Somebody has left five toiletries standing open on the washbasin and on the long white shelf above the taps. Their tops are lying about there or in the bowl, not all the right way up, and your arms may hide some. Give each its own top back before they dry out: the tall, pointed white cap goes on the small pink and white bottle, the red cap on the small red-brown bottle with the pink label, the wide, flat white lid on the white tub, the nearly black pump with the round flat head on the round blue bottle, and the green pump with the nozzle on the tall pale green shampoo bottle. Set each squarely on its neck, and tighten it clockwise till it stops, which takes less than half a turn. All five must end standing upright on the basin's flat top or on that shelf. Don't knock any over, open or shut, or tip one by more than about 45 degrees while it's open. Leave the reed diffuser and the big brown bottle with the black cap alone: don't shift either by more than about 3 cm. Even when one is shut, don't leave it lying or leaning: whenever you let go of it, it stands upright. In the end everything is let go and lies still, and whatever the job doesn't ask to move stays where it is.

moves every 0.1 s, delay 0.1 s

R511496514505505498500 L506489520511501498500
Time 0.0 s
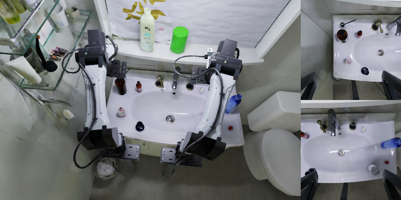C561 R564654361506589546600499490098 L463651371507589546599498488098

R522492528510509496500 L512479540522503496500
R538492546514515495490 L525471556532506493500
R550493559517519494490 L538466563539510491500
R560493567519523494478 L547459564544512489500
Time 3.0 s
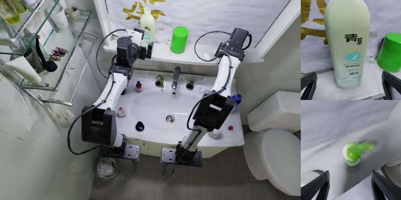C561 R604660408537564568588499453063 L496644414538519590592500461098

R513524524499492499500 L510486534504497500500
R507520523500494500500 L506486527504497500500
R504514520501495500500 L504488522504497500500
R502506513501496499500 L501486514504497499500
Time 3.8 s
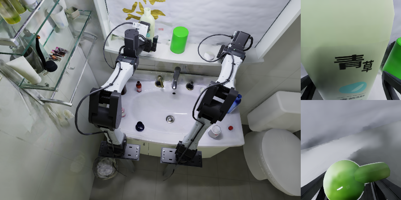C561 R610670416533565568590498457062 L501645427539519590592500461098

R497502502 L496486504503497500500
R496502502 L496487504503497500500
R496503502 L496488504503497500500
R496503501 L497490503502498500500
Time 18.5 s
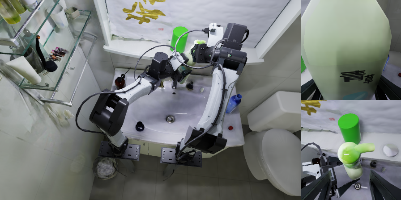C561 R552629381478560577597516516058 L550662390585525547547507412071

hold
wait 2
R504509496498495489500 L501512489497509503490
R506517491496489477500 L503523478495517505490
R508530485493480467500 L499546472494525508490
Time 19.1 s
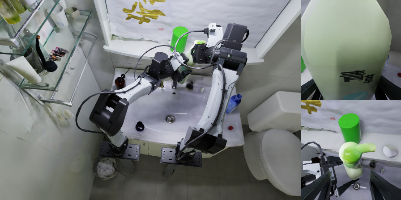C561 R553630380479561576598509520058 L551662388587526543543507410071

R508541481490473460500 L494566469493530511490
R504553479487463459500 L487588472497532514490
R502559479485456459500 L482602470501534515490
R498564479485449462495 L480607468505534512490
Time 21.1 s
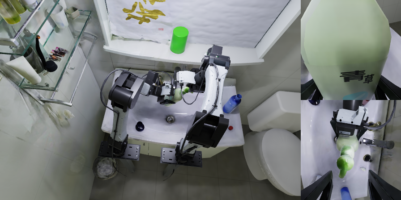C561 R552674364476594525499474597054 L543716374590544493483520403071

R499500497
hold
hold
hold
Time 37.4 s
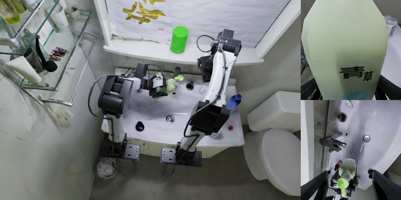C561 R566661377495595529529529409070 L529702383588547510502515401071

R529499571509436465511 L484390526483473485490
R529499573508438464505 L480392528480469483490
R525502570507446467500 L476393532480465480490
R522503568507453471500 L473392536482463478490
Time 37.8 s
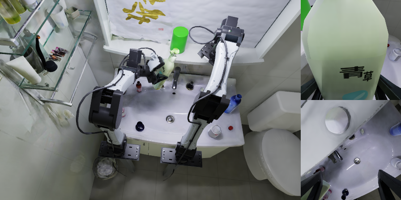C561 R577656393510592539582514445084 L522671394586540532537495407071

R514507556505465479500 L469393540489461477490
R508509548505473486500 L466393542497459477490
R501513539504481492500 L465402543508460481490
R498514536504485496500 L466407544517462485490
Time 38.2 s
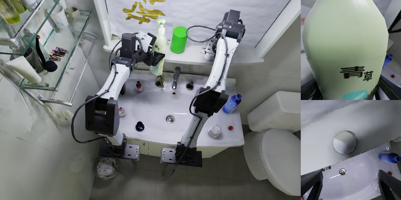C561 R581654399516589543593501463084 L514651405575535556565476428071

R497514535504488498500 L468421545525467493490
R496515535504489499500 L471429545530470500490
R496515535504489499500 L477442543531476505490
R496516534504490500500 L483454541530480509490
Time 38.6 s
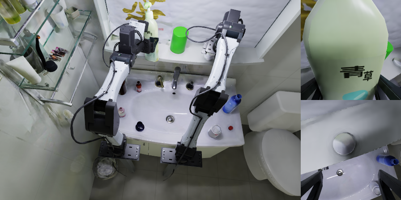C561 R582654399517588544594499466084 L505641417553528580585479451071

R495514532504491500500 L486461535528485509490
R496507525505493500500 L489466527525488508490
R496499518506495500500 L492471517521492506490
R496496512505497500500 L495476510518495504490
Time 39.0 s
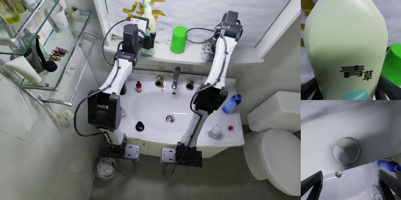C561 R582659405514589544596499472084 L501641426539523589592493461071

R498496507503499499500 L498481505515498502490
R499498503 L499486504513499501490
L499487503511500501490
R501499499 L500489502509500501490
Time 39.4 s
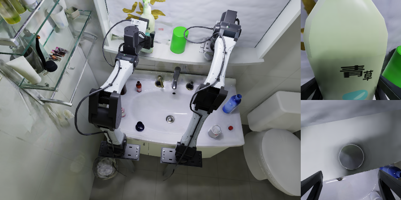C561 R581658407513587548597500475084 L500641427537518591593497463071

R502499498 L500489502508500501490
R501499498 L500489502507500501490
L500489502507500501490
L499489502507500502490
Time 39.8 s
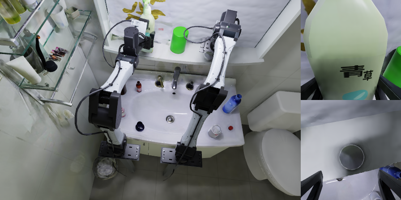C561 R581658408513587548597500475084 L500641427537516592593498463071

R501500498 L499489502507500502490
R501501498 L500489502507500501490
R501502498 L500489502506500501490
R501502498 L500489501505500500490
R501502499 L499489501505500500490
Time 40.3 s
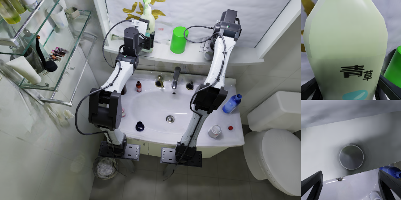C561 R581658407513587548597499475084 L500641427537515592593500463071

R500502499 L499489500504500500490
L499489500504500499490
L499489500503500499490
L499490500503500499490
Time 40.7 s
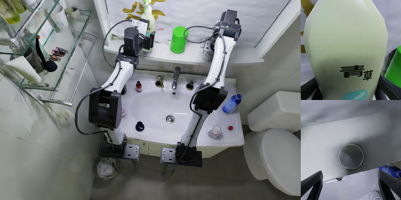C561 R581658407513587548597499474084 L501641428537514592593501463071

L500491499
L500491499
L500493499
L500494499
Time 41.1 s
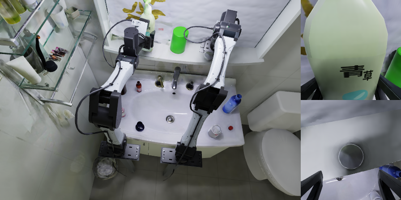C561 R581658407513587547597499474084 L501640428537513592593501463071

L500494499
L500494499
L500495499
L500495499
L500495499
L500495499
L500495499
L500495499
L499495499
L500495499
L500496499
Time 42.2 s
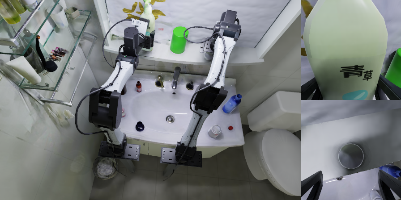C561 R581658407513587547597499474084 L501640428537513592593501463071

L500497499
hold
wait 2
R503501508503500499500 L500500499501500500490
R506503515506500499500
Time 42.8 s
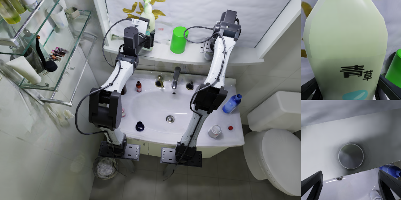C561 R581659407513587547597499474084 L501639428537512592593501463071

R507513518505500499500 L500505500
R507518518504500499500 L500509500
R506516515504500499500 L500511499
R505512513504500499500 L500515499
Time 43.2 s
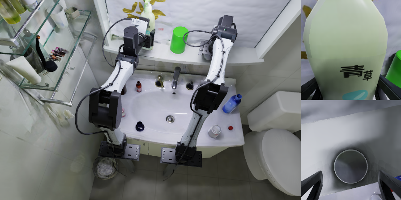C561 R582668411513588545597499474084 L501638428537510592593502463071

R504504509504500499500 L500517499497500500528
R502499507504500499500 L500515499497500500528
R501499502 L500514499497500500525
R501499500 L500529501492500502500
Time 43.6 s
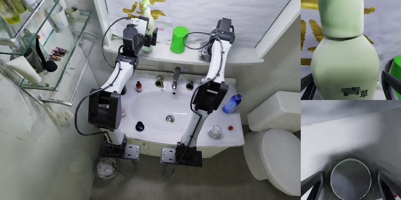C561 R583672415513587548597500474084 L500633427537502593593503463097

R501499498 L500546501486500504500
R500499498 L499555498483500504500
R500499498 L494555487482500505500
R500499498 L490553476482501505500
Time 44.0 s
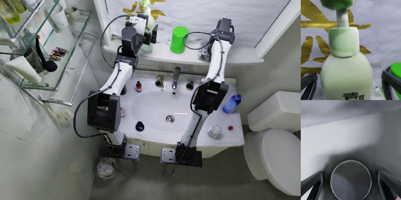C561 R583672415513587548597500474084 L500629425537498593593504463098

R500499498 L486546467484500504500
R500499498 L483543464485500504500
R500499498 L487546472484500504500
R500499498 L491549482483501504500
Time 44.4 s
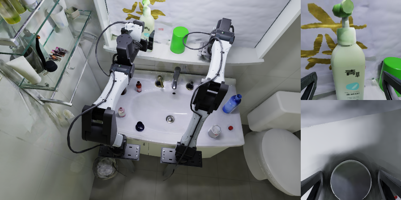C561 R583672415513587548597500474084 L495627413535496593593504465098

R499499498 L497555494482501504500
R499499498 L500560502481501504500
R499499498 L502561505480501505500
R499499498 L502558506481501504500
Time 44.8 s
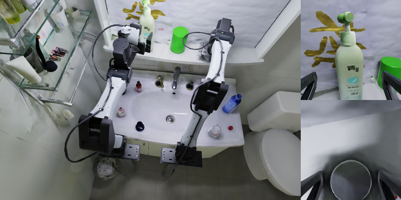C561 R583672415513587548597500474084 L493626408535495594594504465098

L502556506482501504500
L502555506482501504500
L502550505483501504500
L501539505486501503500
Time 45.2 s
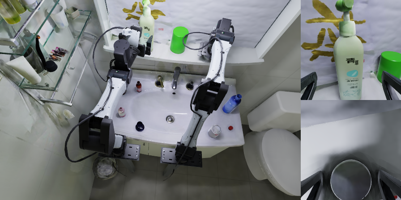C561 R583672415513587548597500474084 L494632409536501593593503464098

L501527503490501502500
L500516501494500501500
L500507500
hold
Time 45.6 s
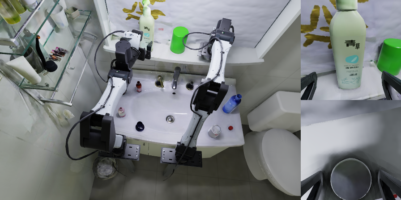C561 R583672414513587548597500474084 L494640410536511593593501464098

hold
L500498500
L500498500
L500498500
L500498500
L500498500
L500498500
L500498500
L500498500
R501499501500500500460 L500498500
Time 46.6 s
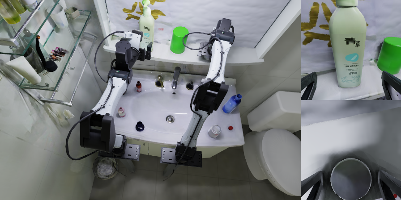C561 R583672414513587548597500474084 L494641410536512593593501464098

R501499501500500500460 L500498500
R500499501500499500460
R500499502501499500466
R501499502501499500466
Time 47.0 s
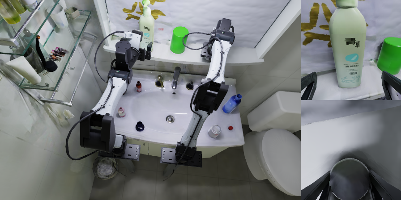C561 R583672414513587547597500474055 L494640410536512593593501464098

R501499502501499500466
R500499502
R501499502
R501500502
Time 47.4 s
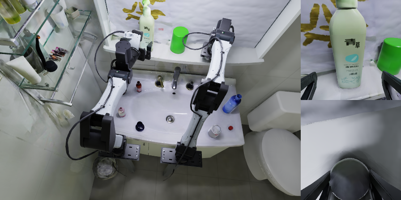C561 R583672414513587547597500475055 L494640410536512593593501464098

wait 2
R500501500500500500490
R500502499499501500490
R499502494497502501490
R498503490494503502490
R502492487495509503490
R507484486497515503490
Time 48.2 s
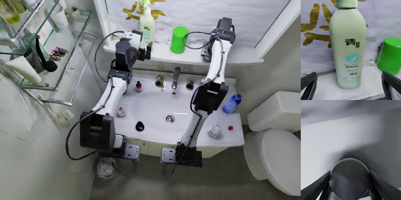C561 R582669413513587548597500474055 L494640410536512593593501464098

R514487474496527505490
R519494460494537507490
R524509444491546509490
R526513434492551508490
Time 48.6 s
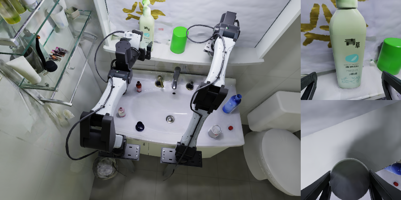C561 R586662408520587545589504454055 L494640410536512593593501464098

R525523429492554507490
R524530432493554505490
R525545439493555504490
R526556444493554502490
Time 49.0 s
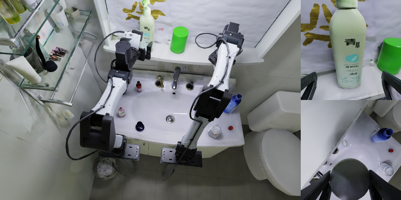C561 R593671386530593520551502414055 L494640410536512593593501464098

R525563446494554499490
R523563446495554496490
R522561446498553491490
R522559446500552488490
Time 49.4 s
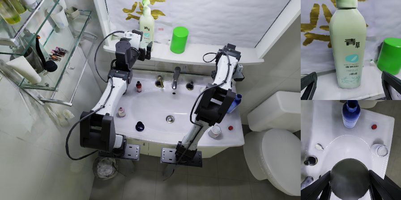C561 R598692371531595497510493401055 L494640410536512593593501464098

R520560443502551485490
R520560443503549483490
R514558440502546482490
R510556438501542482490
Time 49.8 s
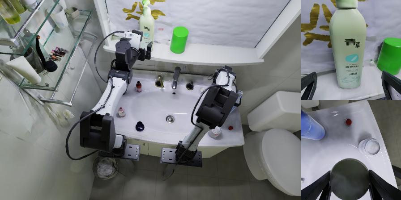C561 R602714353533592479462492408055 L494640410536512593593501464098

R505545444499534485490
R502534451497526488490
R503517469497516490490
R502508480496510493490
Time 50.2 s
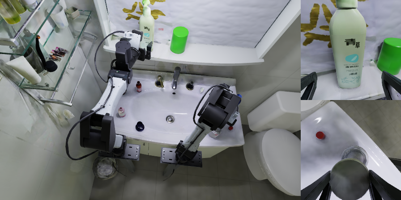C561 R603728337533589469435498424055 L494640410536512593593501464098

R502502486495505495490
R500501485494504497490
R498502484493503498490
R497502483493502499490
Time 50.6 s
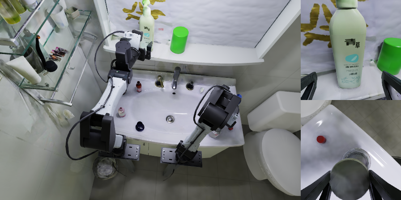C561 R605729337535588469431503428055 L494640410536512593593501464098

R497502484493502500490
R497502487494501501490
R497501491496501501490
R497502494497500501490
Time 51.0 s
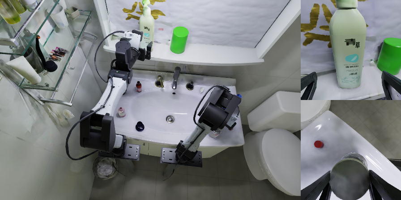C561 R605729334536586465430501429055 L494640410536512593593501464098

R497502496
R498502498
hold
hold
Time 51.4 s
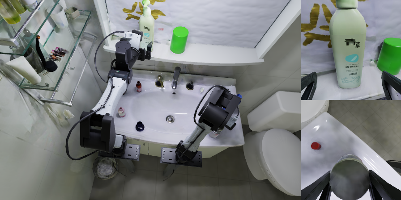C561 R604729333536586464430499429055 L494640410536512593593501464098

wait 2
R502504503501499500490
R504507505502499500490
R505511504
R506514503503500499490
R505515503
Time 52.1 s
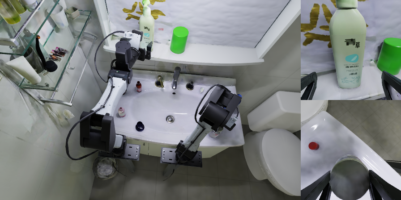C561 R604732332535586463429498429055 L494640410536512593593501464098

R504515504
R503512505503499500490
R503509505
R504506506
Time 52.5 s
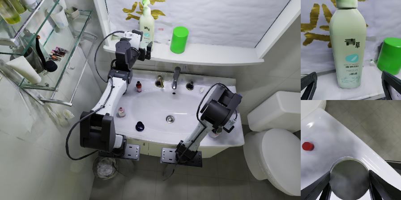C561 R604736331535586462429498429055 L494640410536512593593501464098

R502505505
R501504504
R500503503
R500503503
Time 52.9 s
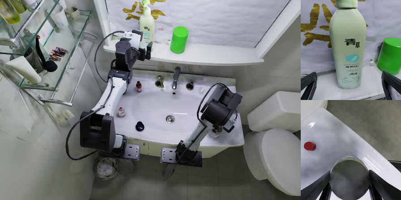C561 R605736332536586463429499429055 L494640410536512593593501464098

R500503503
R500503503
R500502502
R500501502
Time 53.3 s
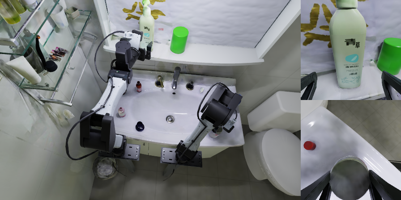C561 R605737332535586464430499429055 L494640410536512593593501464098

R500500502
hold
hold
hold
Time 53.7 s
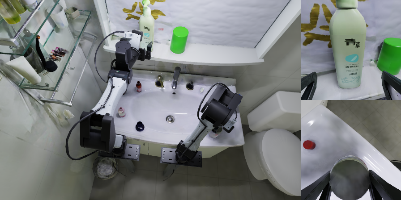C561 R605737332535587464430499429055 L494640410536512593593501464098

hold
hold
R501499501500500500526 L503515497491500496500
R500499501500500500526 L505531494482499491500
R500499500499500500523 L514552487471498486500
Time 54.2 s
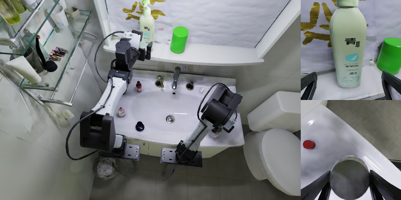C561 R605737332535587465430499429068 L494641410536513592593498464098

L524567479463499483500
R497497497498501501500 L531577471457498482500
R494495495497502502500 L532581467454496482500
R490486497495499502500 L532583463452492484500
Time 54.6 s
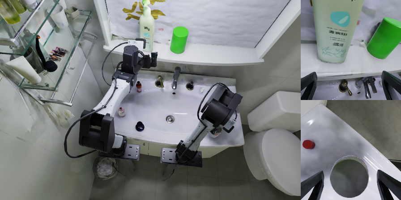C561 R604737332534587464430498429080 L502658404541535584590471468098

R488477501495497503500 L531585459449490485500
R490469510491488504500 L529584452448486487500
R492463517489479505500 L525581447449484489500
R495470519482467510500 L524576442450482492500
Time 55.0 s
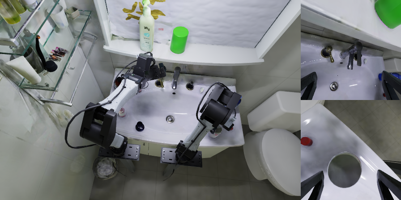C561 R602732335533586462436490424080 L516683390546566560583445497098

R496478514474458514500 L522574439450480495500
R498488509466452518500 L521571437451479498500
R497498505460448521500 L521569435452479500500
R496503502456447524500 L518564436457481504500
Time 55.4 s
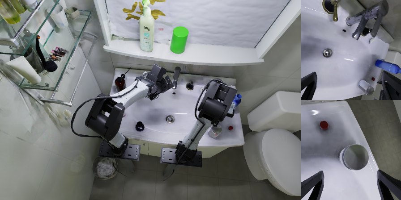C561 R601728342538583458470469410080 L524701376543583536578446530098

R497502502454446525500 L515559437461483506500
R498501503453447526506 L508545450470487507500
R498500504451447527506 L503534461478490506500
R497500504450448529506 L497520476486493505500
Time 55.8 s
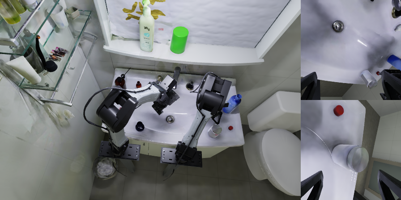C561 R598732344543573447526433430084 L531717360538592513574462556098

R496500504449449530500 L495513484490496504500
R494501503448452532500 L494510488492498504500
R493502503448454533500 L494510489493499504500
R492506501447458535500 L494509489494500504500
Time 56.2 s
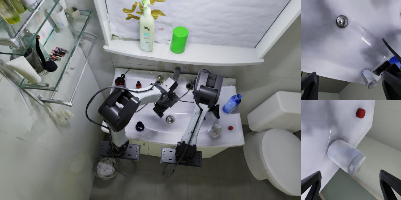C561 R596736347553558439571430495088 L532719358537592509571465561098

R492508498447461536500 L494509490494500504500
R492512493447465535500 L495508491495500504500
R492514489448468533500 L497505493497500503500
R493512487455475528500 L499502496
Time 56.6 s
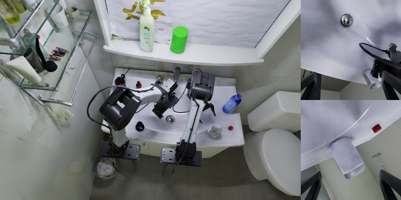C561 R594741347558548434581460543088 L530721356534594506572470563098

R494510488462480522500
R496502491473486515500
R498497494481490510500
R498493496487494506500
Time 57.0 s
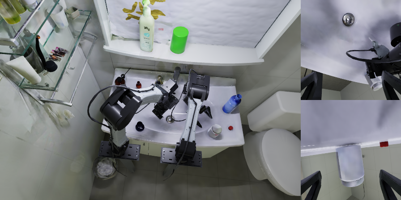C561 R592747344562539431576494565088 L530721355534594505572471563098

R499492496489496503500
R498492495491496502500
R498493494491497502500
R498493494491497502500
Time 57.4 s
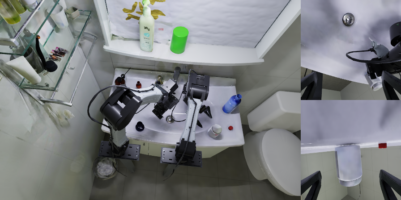C561 R593746344562538432575496566088 L530721355534594505572471563098

R498494495492498502500
R498495496494498501500
R499497498497499500500
hold
